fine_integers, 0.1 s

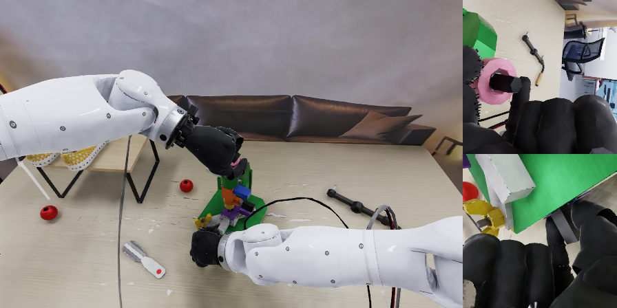R 401 40 16, 31 -14 -94, -46 -89 -1, 16, tips -38 -136 193, -18 -152 191, -42 -128 96, -29 -131 86, -8 -124 83. L 498 -12 287, 54 -29 -79, -47 -88 1, 43, tips -25 123 204, -15 174 190, -28 134 93, -16 135 89, 2 128 78. Camera 83 -17 686, 72 1 -69, 1 -100 -1
40094,3955,1643,29425,-7204,5212,1587,-3771,-13586,19256,-1837,-15222,19077,-4222,-12801,9615,-2867,-13123,8630,-805,-12390,8348,49782,-1228,28672,27449,-6735,9309,4295,-2456,12313,20355,-1523,17402,18969,-2813,13364,9303,-1591,13513,8922,219,12785,7772

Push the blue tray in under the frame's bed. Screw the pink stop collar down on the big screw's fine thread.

40094,3956,1640,29429,-7194,5197,1850,-3714,-13645,19231,-1835,-15219,19075,-4224,-12802,9614,-2877,-13133,8623,-807,-12391,8346,49762,-951,28549,28152,-4990,9673,0,-2487,12314,20358,-1542,17433,18982,-2839,13386,9286,-1599,13520,8915,222,12782,7776
